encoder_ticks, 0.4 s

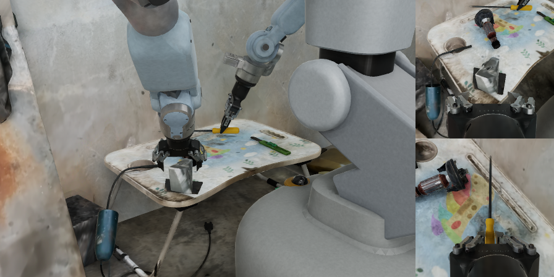R joints 12 64 -95 77 86 -22 15, 511 -70 46, 33 22 -92, 77 -63 12, 21. L joints 77 -20 10 -108 -45 10 -6, 284 253 82, 47 -35 -81, -59 -81 0, 79. Camera -593 865 581, 73 -58 -37, -62 -78 0
2186,2780,972,2921,3024,1800,2223,21,2924,1816,2159,818,1534,2166,1978,79

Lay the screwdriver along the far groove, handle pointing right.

2188,2780,968,2922,3027,1803,2225,0,2925,1818,2157,816,1533,2163,1976,80
